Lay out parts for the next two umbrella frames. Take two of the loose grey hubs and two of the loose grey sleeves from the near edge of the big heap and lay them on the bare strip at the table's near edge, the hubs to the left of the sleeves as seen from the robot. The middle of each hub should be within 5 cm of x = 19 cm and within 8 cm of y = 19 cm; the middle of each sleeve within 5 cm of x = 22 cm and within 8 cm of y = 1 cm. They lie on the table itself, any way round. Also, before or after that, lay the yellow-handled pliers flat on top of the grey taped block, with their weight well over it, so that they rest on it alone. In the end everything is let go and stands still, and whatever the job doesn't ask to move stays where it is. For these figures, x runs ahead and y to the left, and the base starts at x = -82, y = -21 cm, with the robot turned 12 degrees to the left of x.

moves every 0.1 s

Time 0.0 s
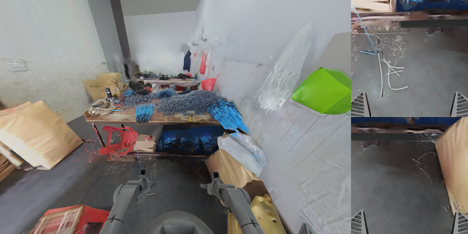C531 R566716347502587550600499498119e554610230 L448714352498586551600503498119e435609233 E500530

R498492500500494500471 L502492501500506500471
R496484501499487500471 L504484502499513500471
R496472500498479499489 L503472502498521501489
R496463502498473498500 L503463503498527501500
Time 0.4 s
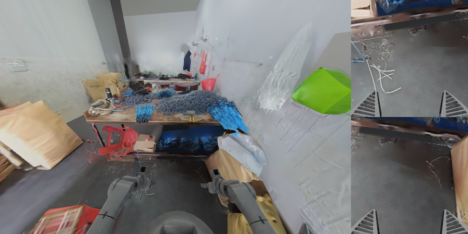C531 R562708347489588547598501521088e565610230 L452706352511587549597502475089e424606237 E500530

R498459504498471498500 L501460505497529502500
R500459504497472497500 L500460505497528504500
R501458505497474495500 L498458508497526504500
R501457507497475495500 L499458508497526504500
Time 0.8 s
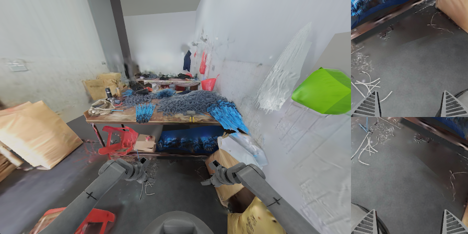C531 R557692347475590535582501558088e590605240 L455691352527590535579501438089e403593251 E500530

R500457508497475495500 L498457510497525505500
R502456509498476494500 L499456510497523506500
R501455511498478494500 L499454513498522506500
R500454511498479494500 L500454514498521506500
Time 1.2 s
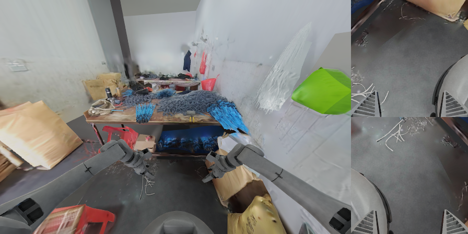C531 R554677346471594518557502582088e607594257 L458676352530594518553500415089e392576269 E500530

R500453513499480493500 L500453516499520507500
R500452516500481493500 L500451518500519507500
R498450517500483493500 L502450518500518507500
R496450516501484492500 L504450517501517507500
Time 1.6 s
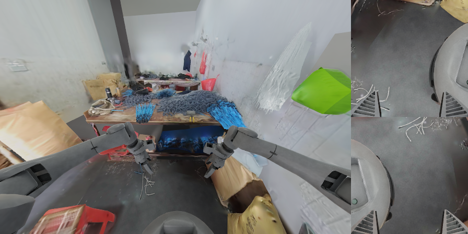C531 R552661347477597506532502595088e613580274 L460660353524597506528499404089e392561286 E500530

R495450516501485492500e505457544 L506450517501516508500e505455537
R494450515501486493500e502455542 L506452515501515508500e508452537
R495446520503488492500 L505445522503513508500
R492449515503488492500 L507447518502512508500
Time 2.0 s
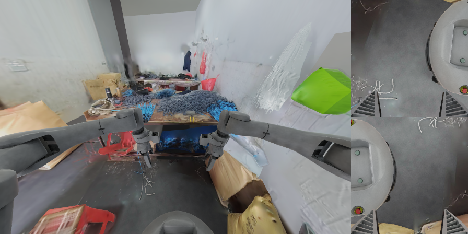C531 R550645348488599500513502599088e613564290 L462645354513599499507498400089e396543299 E500530

R490450512502490492500 L509446517502509508500
R491448514502492491500 L508445520503507509500
R492455516503495493500 L507454518503505507500
R493464515504498495500 L507463516503503505500
